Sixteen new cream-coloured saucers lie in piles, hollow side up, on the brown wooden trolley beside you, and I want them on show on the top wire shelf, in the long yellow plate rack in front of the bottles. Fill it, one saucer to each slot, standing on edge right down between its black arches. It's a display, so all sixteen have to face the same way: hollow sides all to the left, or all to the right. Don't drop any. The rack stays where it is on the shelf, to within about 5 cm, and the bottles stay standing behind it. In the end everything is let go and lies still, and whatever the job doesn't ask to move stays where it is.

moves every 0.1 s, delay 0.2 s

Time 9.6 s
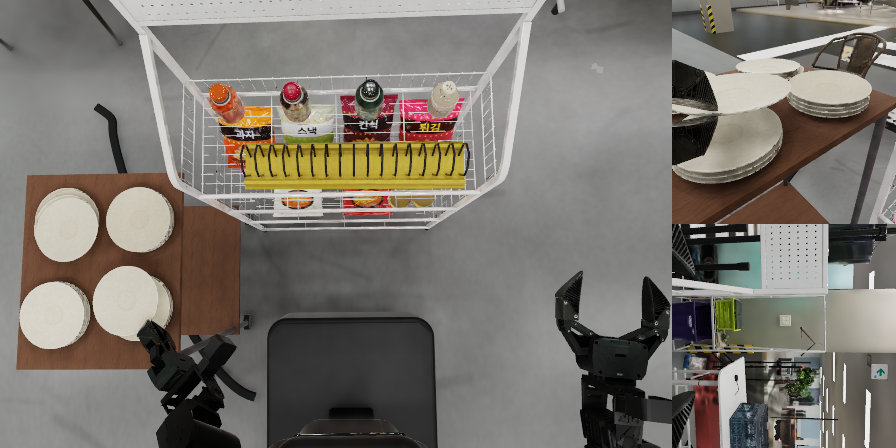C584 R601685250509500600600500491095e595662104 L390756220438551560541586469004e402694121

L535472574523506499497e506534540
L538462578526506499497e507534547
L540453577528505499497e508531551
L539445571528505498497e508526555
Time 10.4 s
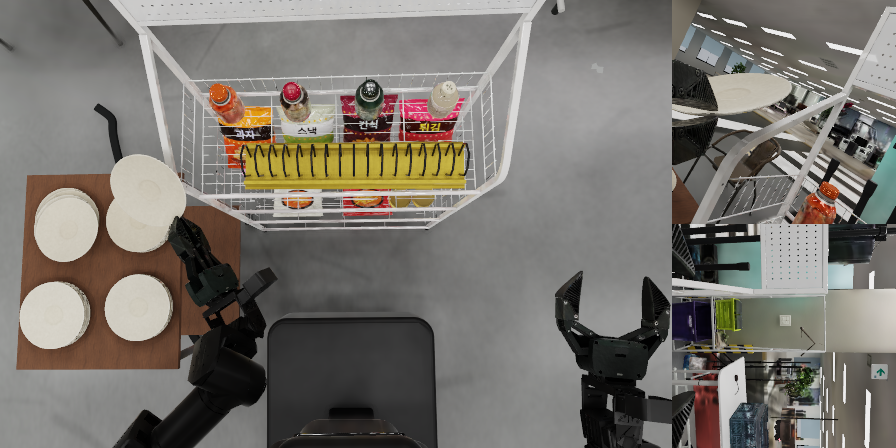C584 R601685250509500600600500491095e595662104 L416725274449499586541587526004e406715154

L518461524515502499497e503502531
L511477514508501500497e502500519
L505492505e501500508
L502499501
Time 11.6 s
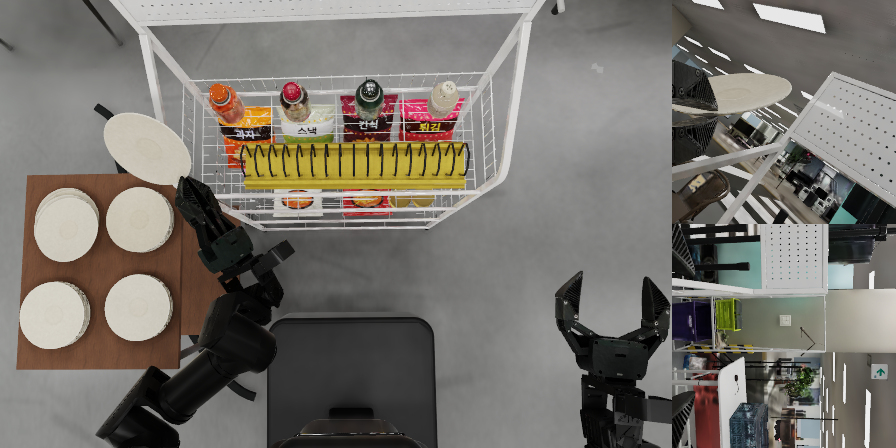C584 R601685250509500600600500491095e595662104 L425705287451477584543578546004e408717171

L526508512499506492497e506502511
L533509514498508490497e508502514
L541509516498510487497e509502516
L549509517498511485497e511502520
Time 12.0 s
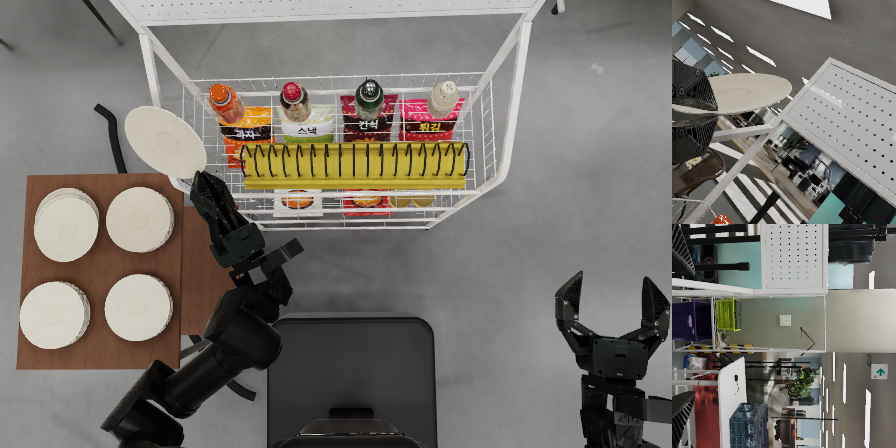C584 R601685250509500600600500491095e595662104 L433709291455483588554574542004e410718175

L556508517498512484497e513501523
L563506516498513482497e515500525
L568503514497514481497e516499527
L573500511496515481497e517497529
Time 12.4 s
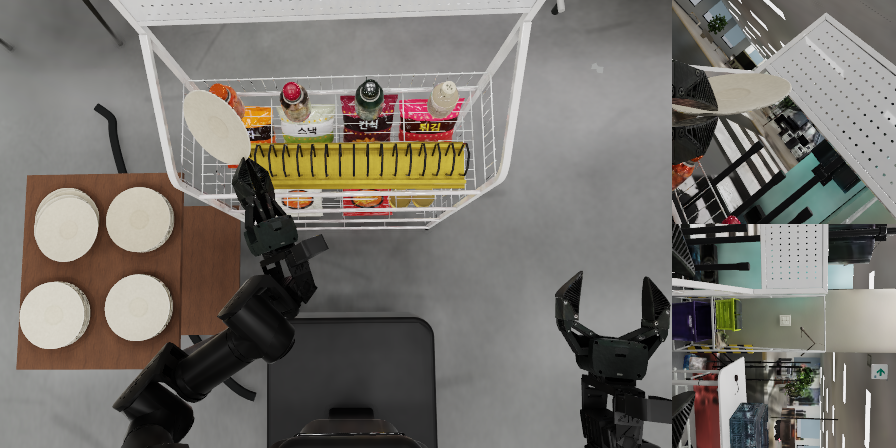C584 R601685250509500600600500491095e595662104 L454713298468496594575560528004e414718183

L575497508495515480497e518495531
L577494504494515480497e518493532
L576491500494515481497e519490533
L575489495493515482497e519488532
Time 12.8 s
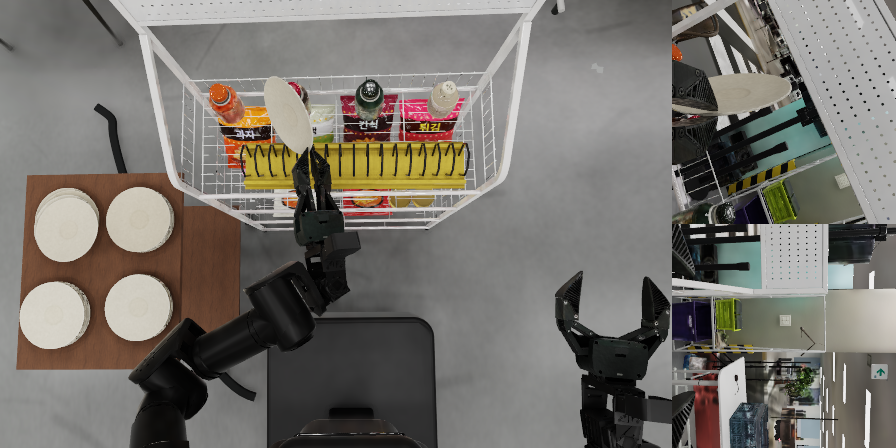C584 R601685250509500600600500491095e595662104 L485715302489510599593536507004e421717195

L572490491491514484497e520486532
L569489487490513485497e521484532
L565489485490512486497e520482530
L560490483489511488497e519481528
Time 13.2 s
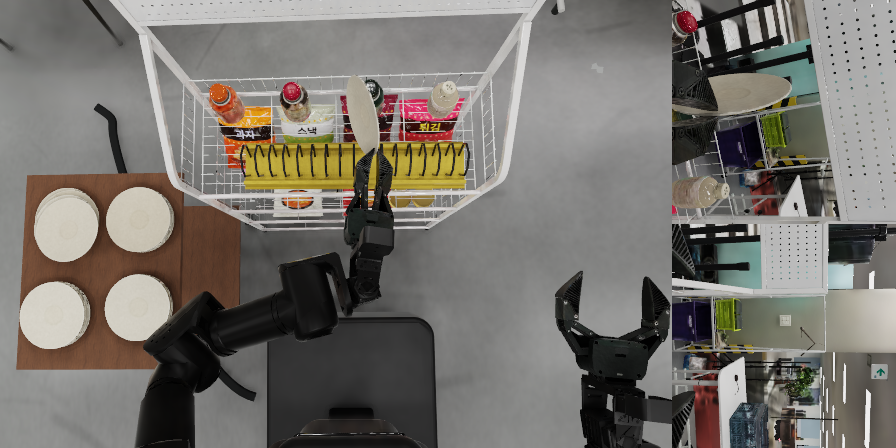C584 R601685250509500600600500491095e595662104 L516712300514522597598510484004e429712208

L553493481489510491497e518479527
L547494480489509492497e517479524
L541496481489507494497e516479522
L535498482489506496497e516479519
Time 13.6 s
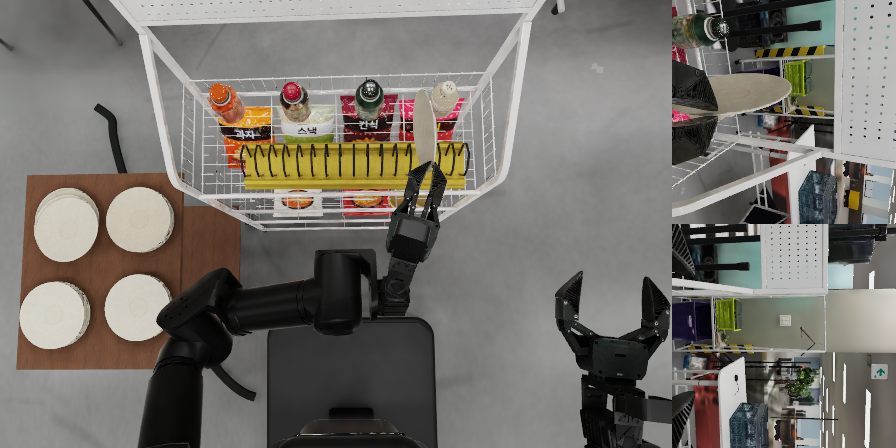C584 R601685250509500600600500491095e595662104 L540709292533534588594489469004e436704219

L529499483490505497497e514480517
L524501485491504498497e512482514
L520502487493503499497e511483512
L515502489494502500497e509485510
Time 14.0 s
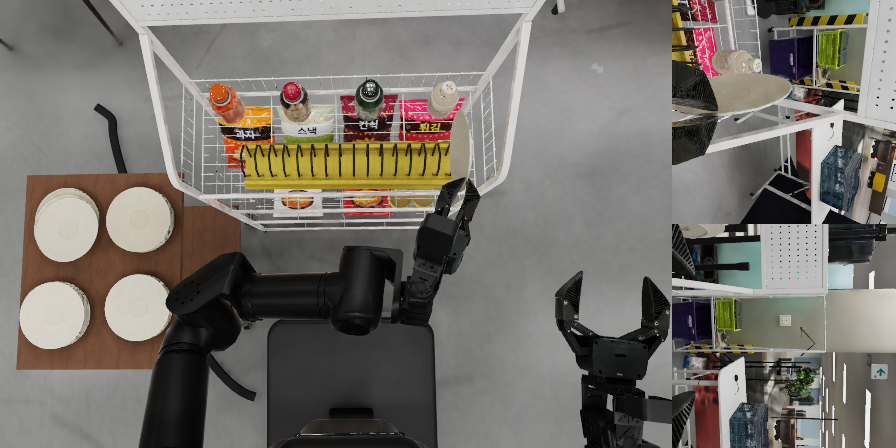C584 R601685250509500600600500491095e595662104 L554709284542546578591478464004e442696227

L511502491495501500497e507488508
L508500494496501500497e505492505
L504500497e503495503
Le501498501
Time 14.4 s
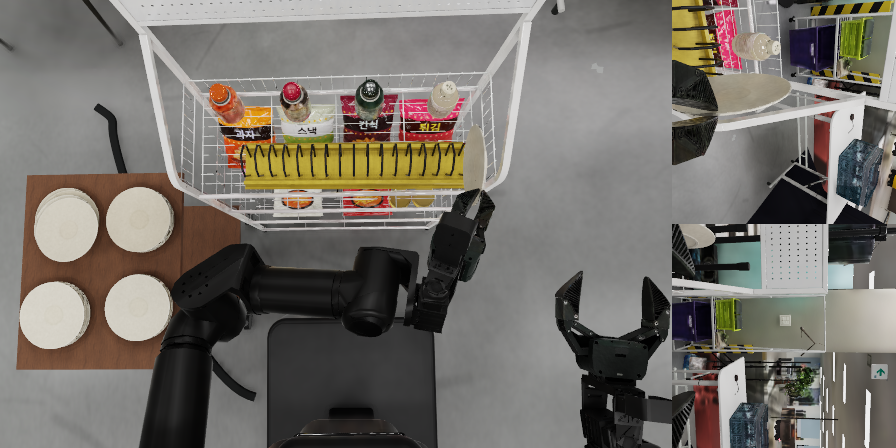C584 R601685250509500600600500491095e595662104 L559710280544552573590474464004e446691231

hold
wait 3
L500504504
L499507509
L498521511
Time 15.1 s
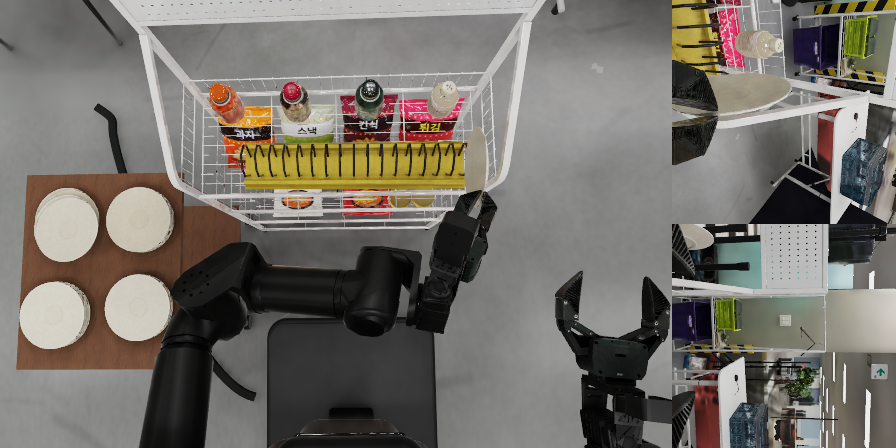C584 R601685250509500600600500491095e595662104 L560710280545553572590474464004e446690231

L499532510
L499533506e497504497
L499530509e498502499
L500530513
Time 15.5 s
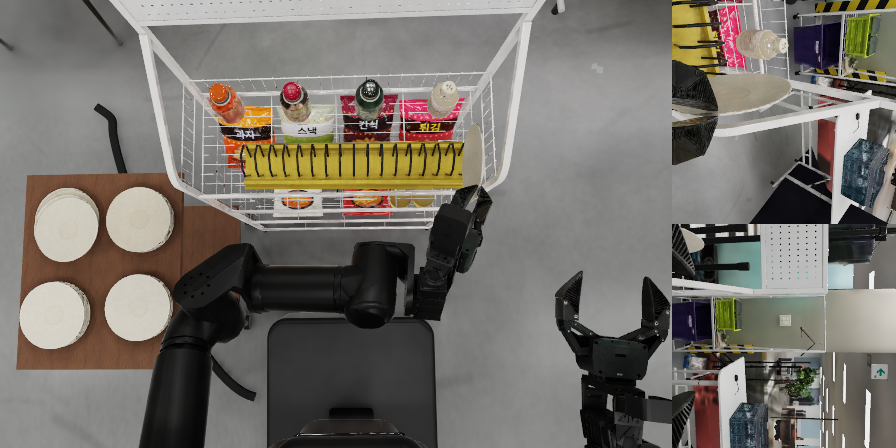C584 R601685250509500600600500491095e595662104 L560719284545553572589473464004e445692230

L499528512
L499530510
L501531513
L499529512
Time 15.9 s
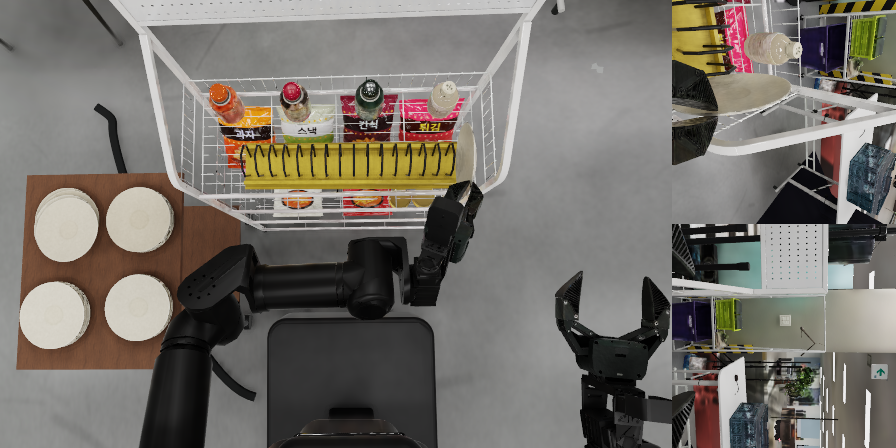C584 R601685250509500600600500491095e595662104 L560730288545553572589474464004e445693229

L499522509
L501518508
L500515505
L500511503
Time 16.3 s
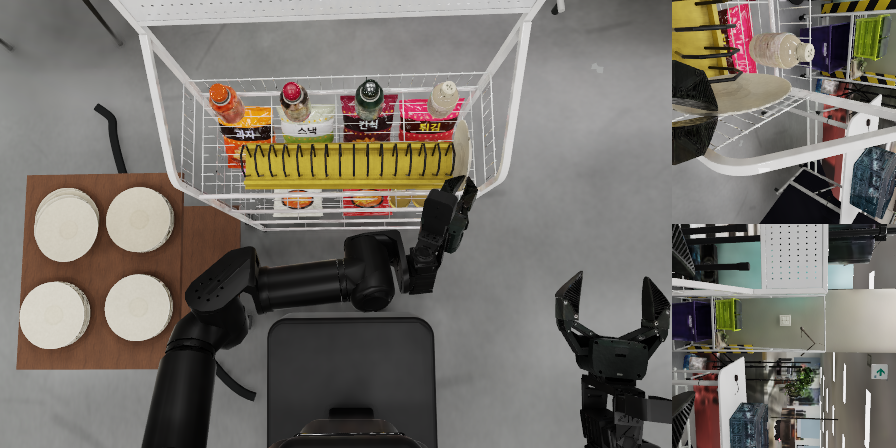C584 R601685250509500600600500491095e595662104 L560740293545553572589474464004e447695227

L501504500499500499514
L501501499499500499512
L499501498499500500510
L499501497
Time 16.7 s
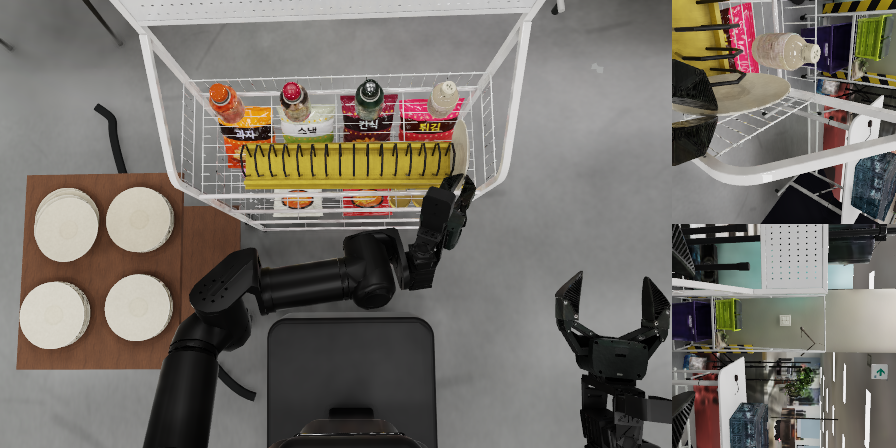C584 R601685250509500600600500491095e595662104 L560743294545553572589473464008e448696227

L496496491
L493490486
L497481477
L501473471
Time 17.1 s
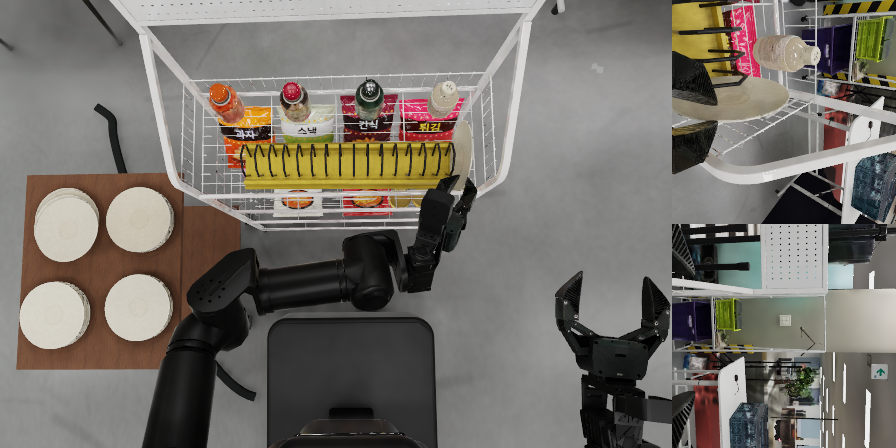C584 R601685250509500600600500491095e595662104 L559741292544553572590474465015e447696227

L504481480
L502493493
hold
hold
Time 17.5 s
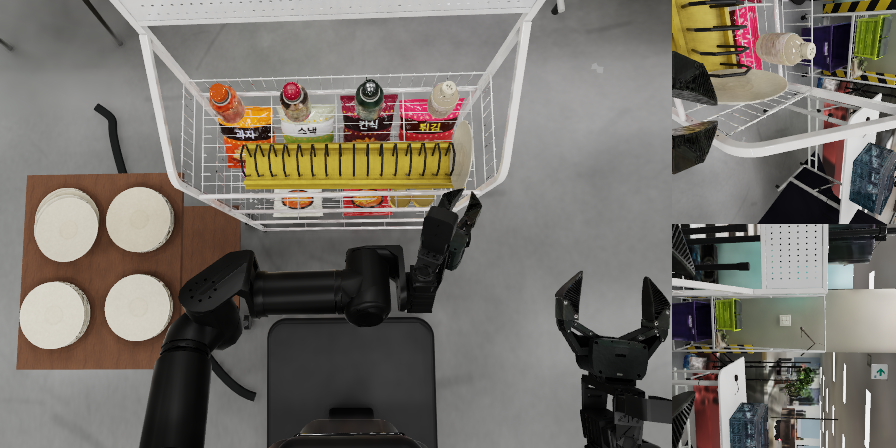C584 R601685250509500600600500491095e595662104 L559734284545553572589473464015e444696227

hold
Le499501499
L500499500500499498500e499505497
L500497501500498496500e498509493
L500496501500498494500e497514489
L499494503500497492500e496518485
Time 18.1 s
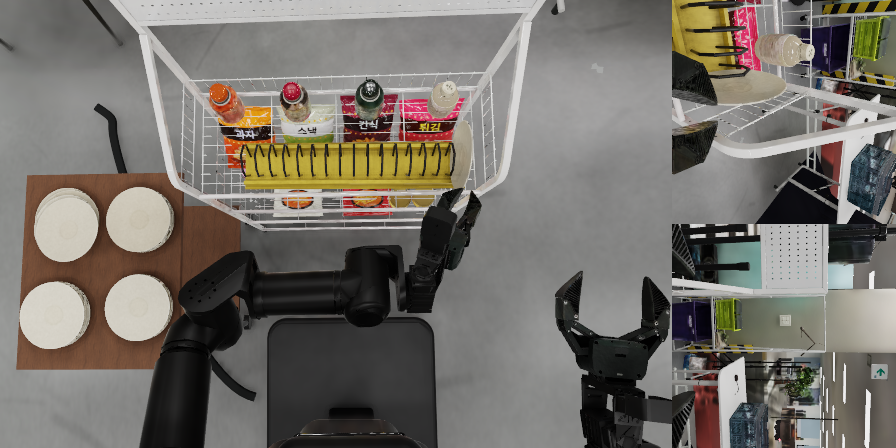C584 R601685250509500600600500491095e595662104 L558733285545552572589472465015e444697226

L495494504500495491500e496521480
L490494506501493490500e496523476
L484495509501492490500e495525472
L476499512501490490500e494526467
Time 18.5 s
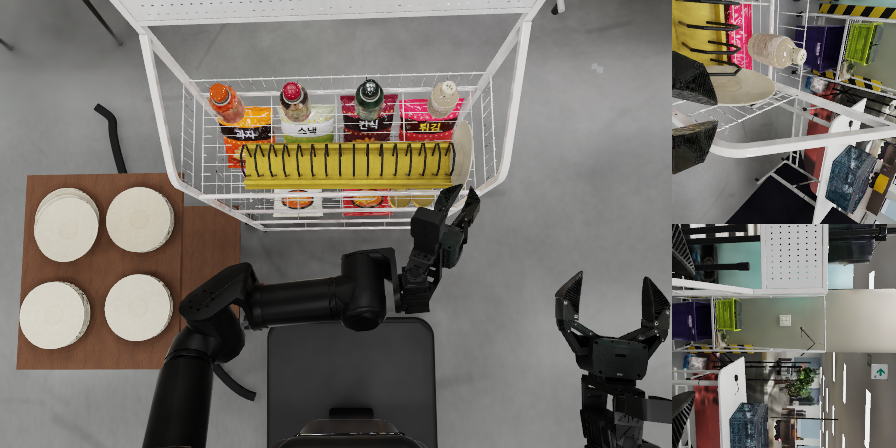C584 R601685250509500600600500491095e595662104 L557730287546546576588462470015e443704220

L466502516501488491500e493527462
L456508516501486492500e492526457
L445513517502484494500e491525453
L433521514502483497500e491522449
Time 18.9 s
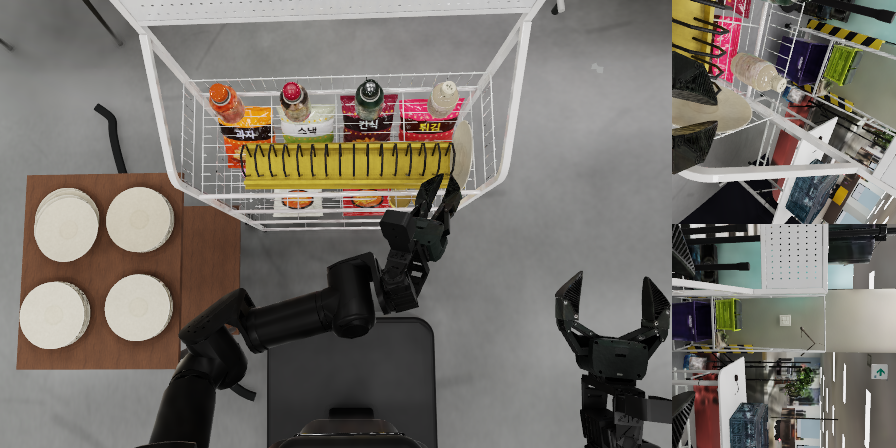C584 R601685250509500600600500491095e595662104 L546729293539537584586452481015e441714206

L422527510502482500500e489519444
L412533503502481504500e489515441
L404538494502480508500e489510438
L397542484502481512500e488505435
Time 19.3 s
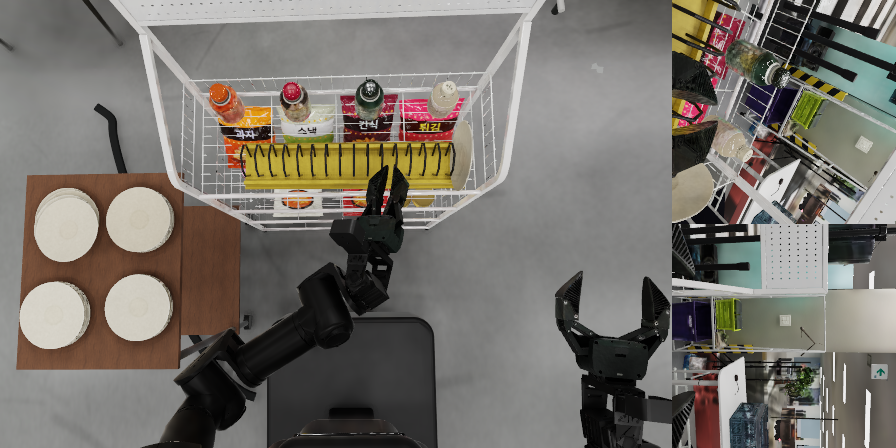C584 R601685250509500600600500491095e595662104 L517736298518531593587451500015e437723185

L393542473501483516500e487499433
L391541462499484520500e486493433
L392536453498486523500e487487434
L396530444497490526500e486480434
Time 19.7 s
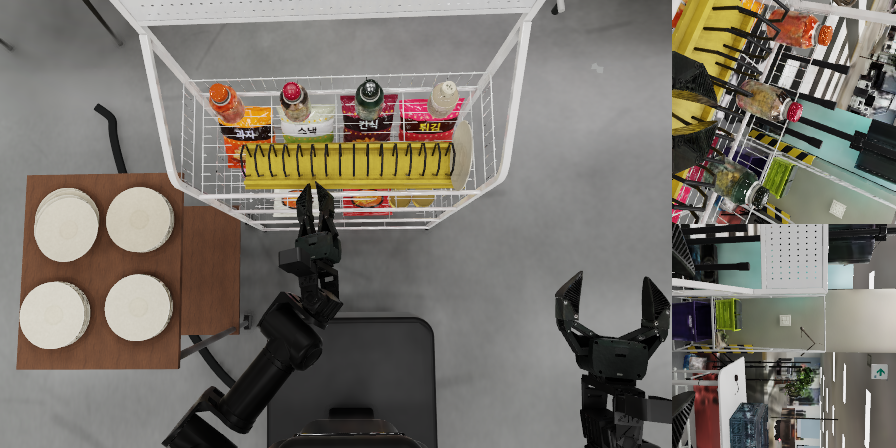C584 R601685250509500600600500491095e595662104 L475751290487528595593469521015e433724159

L401524437496493529500e486474436
L408517433494496532500e486468440
L417510432492499533500e486463444
L425503433490502533500e486458449
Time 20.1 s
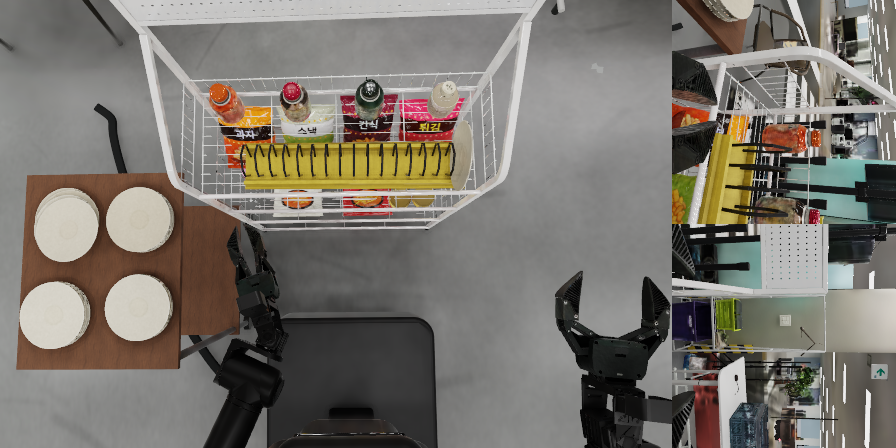C584 R601685250509500600600500491095e595662104 L434761267465521591594508534015e428715134

L435499434488505532500e486455453
L444495437487508532500e487452458
L452492441486510531500e488450464
L459491446485512529500e488450470
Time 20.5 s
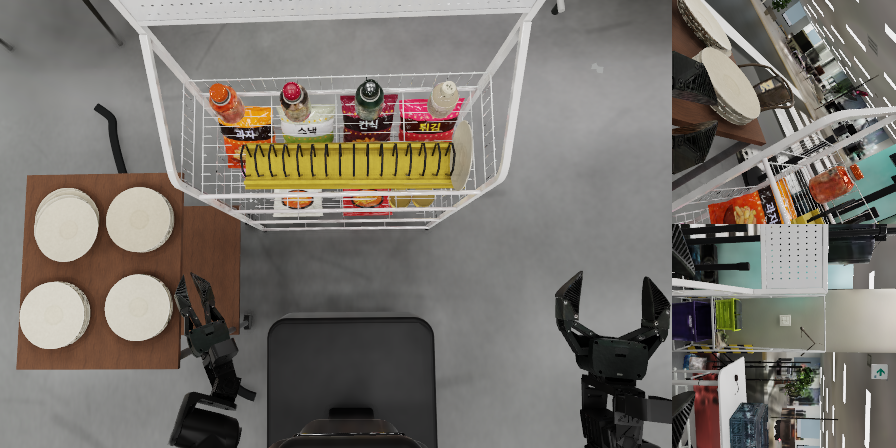C584 R601685250509500600600500491095e595662104 L406761240461517591580555524015e422699114

L466490451484513527500e489450475
L471491455484513525500e490452481
L476491459485513523500e491455485
L480492463485513521500e492458489
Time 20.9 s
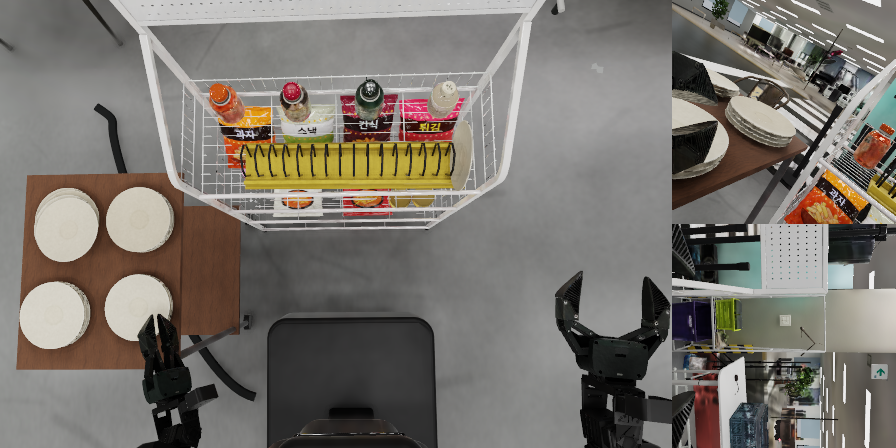C584 R601685250509500600600500491095e595662104 L391758219470523593553585497015e418680102

L484494468486513518500e493461493
L487494473488511515500e493467496
L489495477489509513500e495472497
L491497482491508510500e496477499
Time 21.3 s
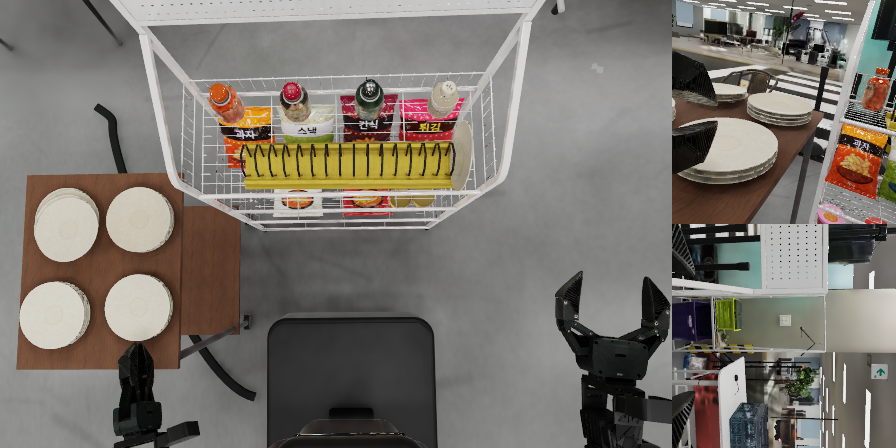C584 R601685250509500600600500491095e595662104 L384754205479534592524593471015e415664098

L493498487494506507500e497484500
L496499491496503504500e498490500
L499501495498501502500e500495500
L500501498
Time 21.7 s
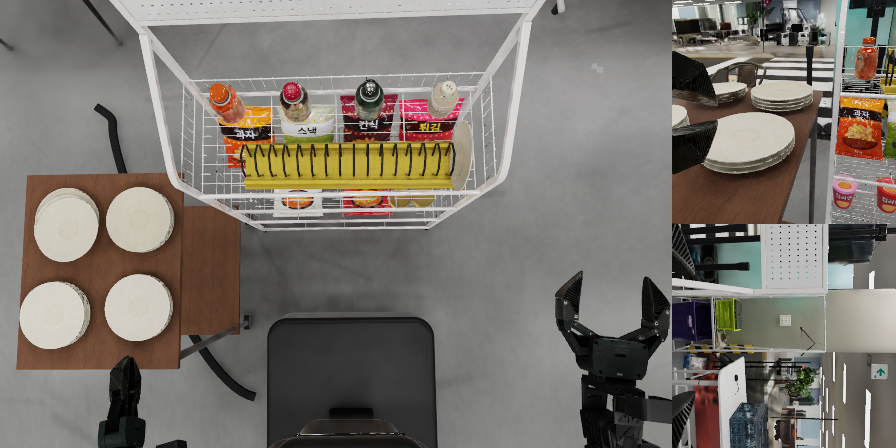C584 R601685250509500600600500491095e595662104 L381753199483541590509591460015e413656097

hold
hold
hold
hold
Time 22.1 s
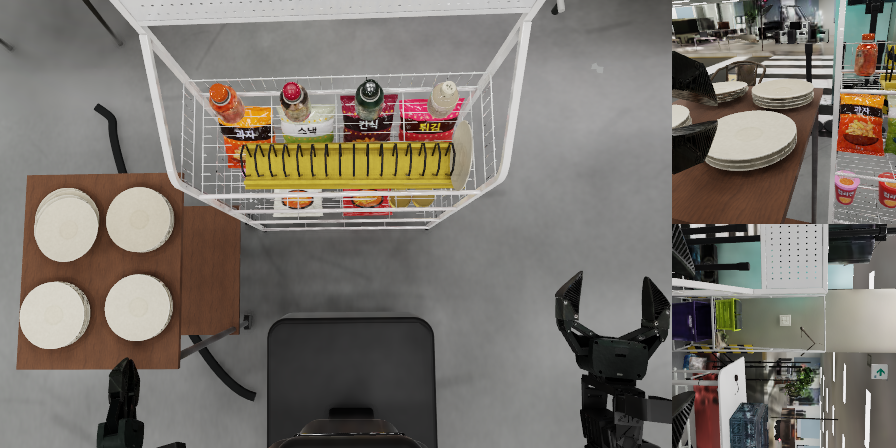C584 R601685250509500600600500491095e595662104 L380753198483542589508591459015e412655098

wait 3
L496510500497505499500
L491519501494509499500
L485525503493512500500
L485528504493513500500
L485528509493513500500
L487527513493513500500
